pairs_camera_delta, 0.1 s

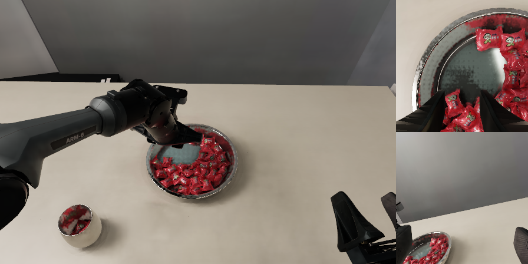R 250 104 386, -18 -74 64, 92 10 38, 100. L -64 22 643, 9 33 94, 97 19 -16, 34. Camera 581, 1 -66 -75

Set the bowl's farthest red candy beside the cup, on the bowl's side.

R: position x=+0 y=+0 z=+0 rotation rx=+0.0 ry=+0.0 rz=+0.0 | L: position x=+24 y=-17 z=+19 rotation rx=+2.5 ry=+0.6 rz=+0.0 grip=+1
